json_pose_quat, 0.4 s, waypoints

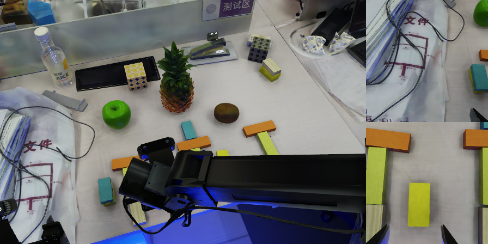R 276 21 91, 50 3 -86, 4 -100 -1, 46. L 234 285 164, 82 1 -57, 1 -100 0, 87. Camera 3 52 720, 56 -15 -82, -27 -96 0
{"right": {"position": [0.276, 0.021, 0.091], "rotation": [0.013, -0.965, -0.019, -0.260], "gripper": 0.046}, "left": {"position": [0.234, 0.285, 0.164], "rotation": [0.003, -0.887, -0.002, -0.461], "gripper": 0.087}}

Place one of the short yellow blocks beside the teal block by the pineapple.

{"right": {"position": [0.309, 0.021, 0.030], "rotation": [0.003, -0.966, -0.010, -0.259]}, "left": {"rotation": [0.003, -0.887, -0.001, -0.461], "gripper": 0.088}}
